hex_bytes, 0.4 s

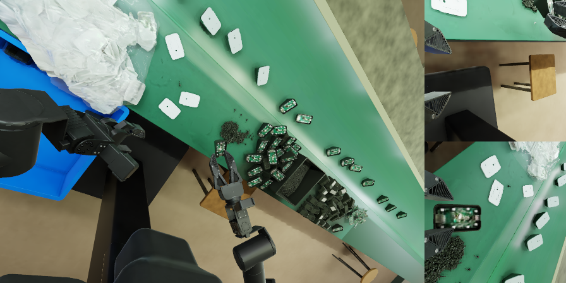R 263 618 -335, -6 65 76, 100 0 9, 41. L -20 630 -247, 43 77 -48, -74 -1 -67, 56. Camera 714, 32 86 -39, 94 -35 0

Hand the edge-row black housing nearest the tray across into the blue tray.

8CC6F690B8D17CB752FFF8FC5F48177567F38BC792
